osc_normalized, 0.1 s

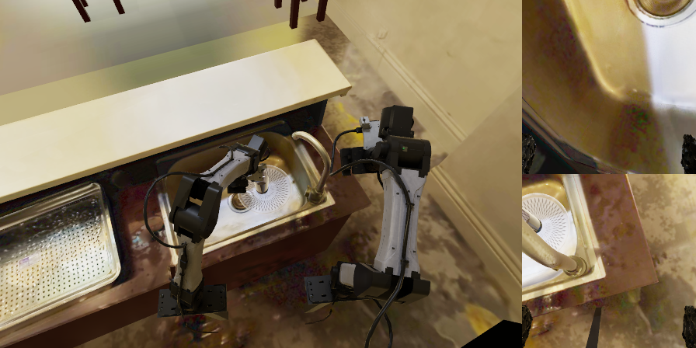R 273 -278 308, 48 -1 -88, 0 -100 1, 94. L 403 96 53, 32 38 -87, -94 1 -35, 93. Camera -113 10 963, 49 -2 -87, -8 -100 -2

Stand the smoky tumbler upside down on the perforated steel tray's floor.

[0.000, 0.000, 0.000, 0.000, 0.000, 0.000, -1.00, 0.051, -0.122, -0.115, 0.081, 0.068, -0.187, -0.86]
